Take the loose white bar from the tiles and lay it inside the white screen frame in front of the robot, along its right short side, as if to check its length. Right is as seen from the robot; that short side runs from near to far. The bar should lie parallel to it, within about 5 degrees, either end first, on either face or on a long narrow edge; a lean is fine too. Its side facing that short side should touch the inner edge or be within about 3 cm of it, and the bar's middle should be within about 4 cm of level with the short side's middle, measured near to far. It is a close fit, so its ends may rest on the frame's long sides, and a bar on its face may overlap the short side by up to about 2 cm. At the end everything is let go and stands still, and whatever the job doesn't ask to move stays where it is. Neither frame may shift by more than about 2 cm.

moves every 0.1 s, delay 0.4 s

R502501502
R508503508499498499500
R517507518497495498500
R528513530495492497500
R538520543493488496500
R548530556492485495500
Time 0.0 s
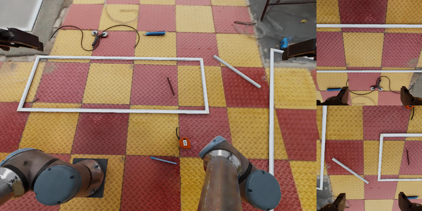C570 R600590323499590544400498501088 L406588325499588547400499500087

R555542568490482495500
R560556579489480494500
R561573588488477494500
R547561570490482495500
R545574574490481495500
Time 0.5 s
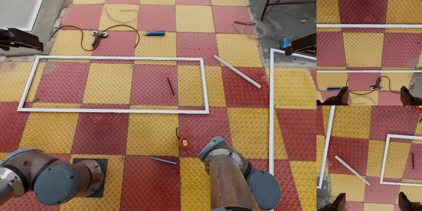C570 R609594332498592539400501491088 L406588325499588547400499500087

R542589578489479494500
R532574562491483495500
R531591568490481495500
R527607570489479495500
R520588555492483496500
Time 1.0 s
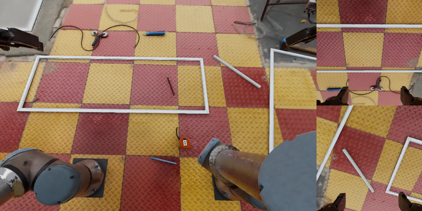C570 R625613355496596528404505471088 L406588325499588547400499500087

R517604557491481496500
R513615556490480496500
R509593543492484497500
R506604542492483497500
R502608538492483497500
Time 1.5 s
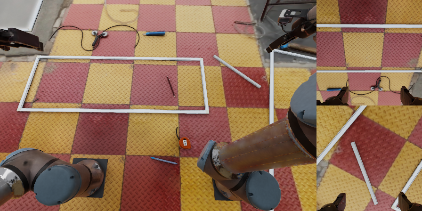C570 R635640375497598517412505452088 L406588325499588547400499500087

R498613535492482497500
R496610530492483497500
R494596523493486497500
R495573516494489498500
R496548510496493499500
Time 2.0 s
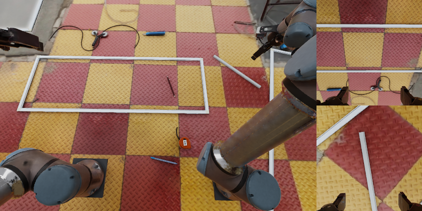C570 R637668388498600509422503438088 L406588325499588547400499500087

R497528506498496499500
R499515503
R499507502
R500504501
R500502501
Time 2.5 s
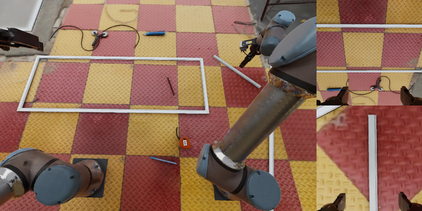C570 R636697396500600501432500427088 L406588325499588547400499500087

hold
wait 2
R498507499500499500472
R497513498500499500472
R496518497500499500472
R496518496
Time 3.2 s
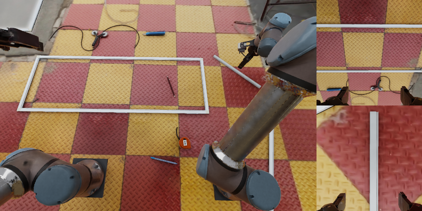C570 R636700396500600500433500426088 L406588325499588547400499500087

R497519496499500501460
R498520497499500501473
R498522497499500501477
R498520498500500500477
R499521498500500500485
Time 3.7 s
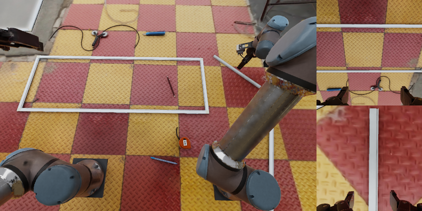C570 R635703396500600500434500425061 L406588325499588547400499500087

R499522499
R499523499
R499520499
R499517499
R499514499
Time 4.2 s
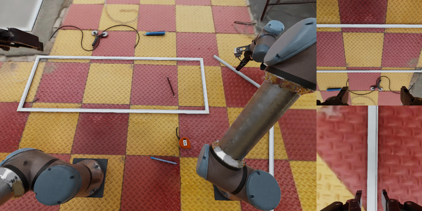C570 R635709395500600500434500425036 L406588325499588547400499500087

R500511499
R500509499
R500506499500500500464
R500504499500500500464
R500502499500500500464
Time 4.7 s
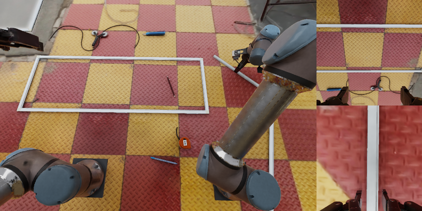C570 R635714395500600500434500425036 L406588325499588547400499500087

hold
R500501499500500500473
R500501499500500500480
R500501499500500500480
R500501499500500500480
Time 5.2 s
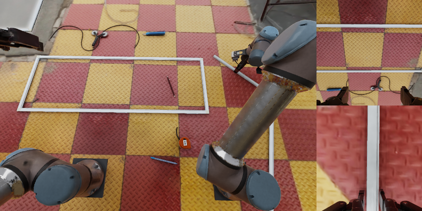C570 R635716395500600500434500425024 L406588325499588547400499500087

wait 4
R500489499
R500477499
R500462499
R500449501
R500448501
R501449501
R501462501
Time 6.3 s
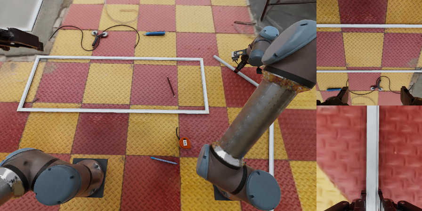C570 R634715395500600500434500425021 L406588325499588547400499500087

R501474501
R501484501
R501491501
R501494501
R501498501
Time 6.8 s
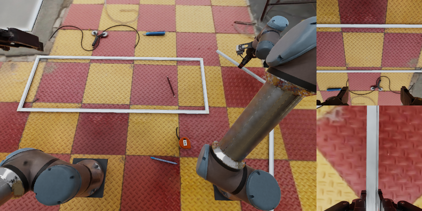C570 R634701395500600500434500425021 L406588325499588547400499500087

hold
hold
R500503500
R500503500
R500503500
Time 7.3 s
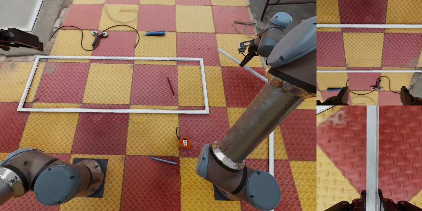C570 R634698395500600500434500425021 L406588325499588547400499500087

R500503500
R500503500
R500503500
R500503500
R499503499
R499502499
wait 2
R497501499
R490502499499503500490
R480503498500506500490
R467505496500511500490
R454506494500515500490
R442506491500519500490
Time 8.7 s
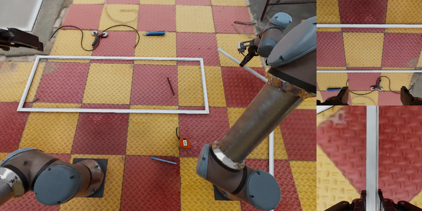C570 R634698395500600500434500425021 L406588325499588547400499500087

R432507488500523500490
R424508483501525500490
R418509479501528500490
R415509474501529500490
R414509470501530500490
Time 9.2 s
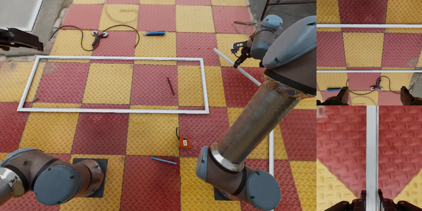C570 R624701393500600500425499434021 L406588325499588547400499500087

R415509467500531500490
R418508464500530500490
R423508463500529500490
R430507463500527500490
R438506465501525500490
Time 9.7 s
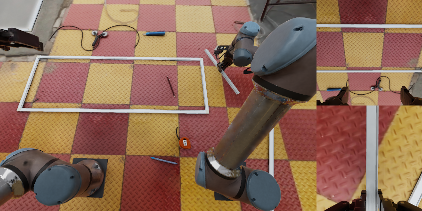C570 R600704386500600500409500458021 L406588325499588547400499500087

R447504468501521500490
R457503473501517500490
R469501480500513500490
R480500487500508500490
R489499493500505500490
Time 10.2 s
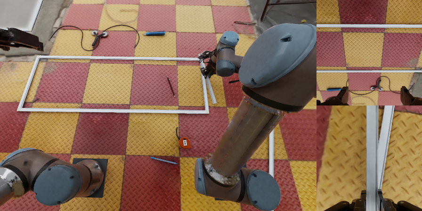C570 R578707375500600500401500487021 L406588325499588547400499500087

R494498497
R497498499
R498498500
R499498501
R499498501
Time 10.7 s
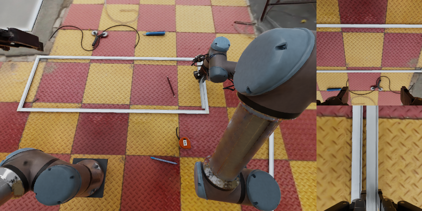C570 R569708369500600500400500499021 L406588325499588547400499500087

R500498501
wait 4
R498506501
R497512501
R496516501
R496518501
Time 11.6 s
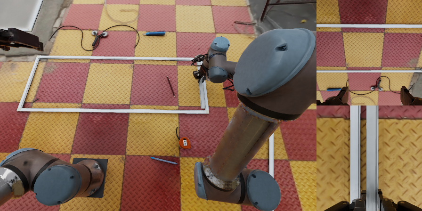C570 R568708369500600500400500500021 L406588325499588547400499500087

R497517500
R498513500
R498511500
R499508500500500500514
R499506500500500500512
R499504500500500500512
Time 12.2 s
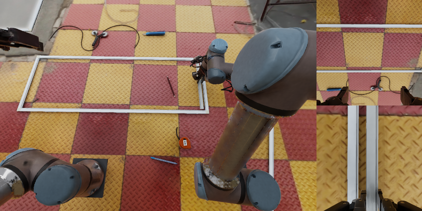C570 R568711370500600500400500500021 L406588325499588547400499500087

R499503499500500500512
R499502499500500500512
R499502499
R499502499
R500502499
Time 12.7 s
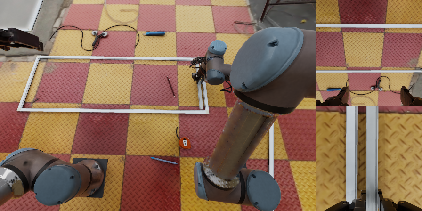C570 R567713370500600500400500500027 L406588325499588547400499500087

R500502499
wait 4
R500487500
R500474500
R500452500500500500512
R500433501501500500512
R500423501501500500540
R500419501501500500540
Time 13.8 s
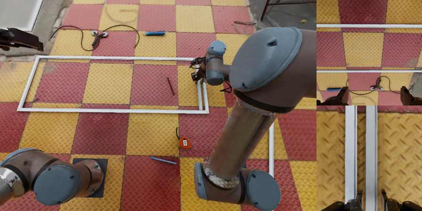C570 R567713369500600500400500500033 L406588325499588547400499500087

R500428501500500500540
R500438501500500499540
R500456501500500499535
R500472501500500499519
R500483501501500500513
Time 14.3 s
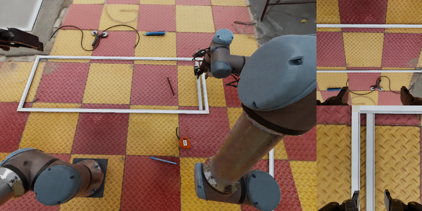C570 R567695369500600500400500500049 L406588325499588547400499500087

R500491501501500500507
R500494501
R500496501
R501497500
R501497500
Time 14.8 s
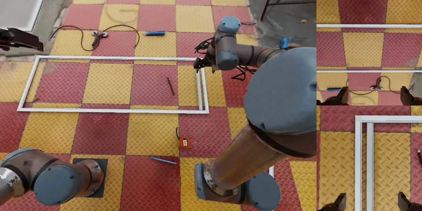C570 R567683369500600500400500500087 L406588325499588547400499500087

R501498500
R501498501
R500498501
R500498501
R500498501
R500498501
R500498501
R500498501
R500498501
R500498501
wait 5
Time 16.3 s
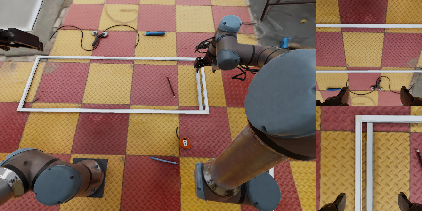C570 R567682370500600501400500500088 L406588325499588547400499500087

hold
hold
hold
hold
hold
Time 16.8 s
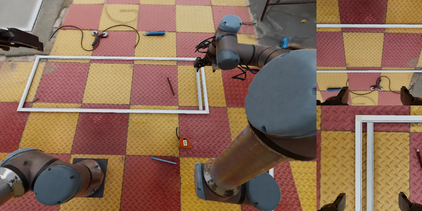C570 R567682370500600501400500500088 L406588325499588547400499500087

hold
hold
hold
hold
hold
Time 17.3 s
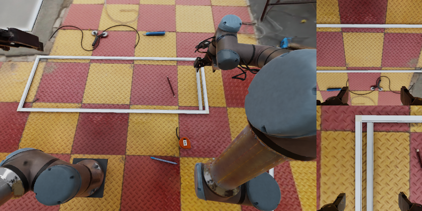C570 R567682370500600501400500500088 L406588325499588547400499500087

done
